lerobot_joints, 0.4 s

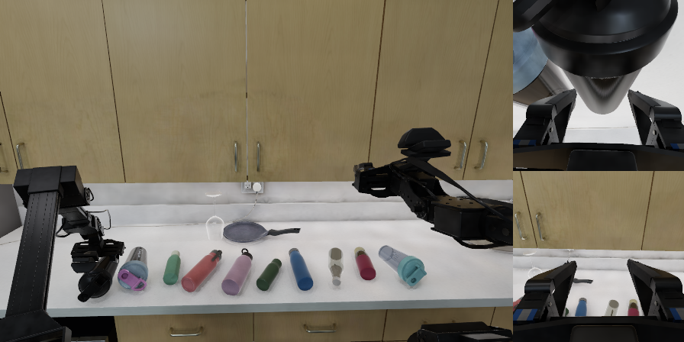R joints 0 -55 66 0 -17 -3, 301 -295 474, 100 -2 8, -2 -100 4, 68. L joints 19 51 -17 -4 26 -164, 593 483 75, 45 12 -88, -12 99 8, 68. Camera -286 13 627, 96 -7 -25, -7 -100 0
{"right_j1.pos": 0.2, "right_j2.pos": -55.4, "right_j3.pos": 66.2, "right_j4.pos": 0.1, "right_j5.pos": -16.6, "right_j6.pos": -2.8, "right_grip.pos": 99, "left_j1.pos": 18.6, "left_j2.pos": 51.4, "left_j3.pos": -17.0, "left_j4.pos": -3.8, "left_j5.pos": 25.9, "left_j6.pos": -164.1, "left_grip.pos": 99}

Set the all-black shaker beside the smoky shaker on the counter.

{"right_j1.pos": 0.2, "right_j2.pos": -55.4, "right_j3.pos": 66.2, "right_j4.pos": 0.1, "right_j5.pos": -16.6, "right_j6.pos": -2.8, "right_grip.pos": 99, "left_j1.pos": 18.6, "left_j2.pos": 53.4, "left_j3.pos": -17.6, "left_j4.pos": -3.9, "left_j5.pos": 25.6, "left_j6.pos": -164.1, "left_grip.pos": 69}
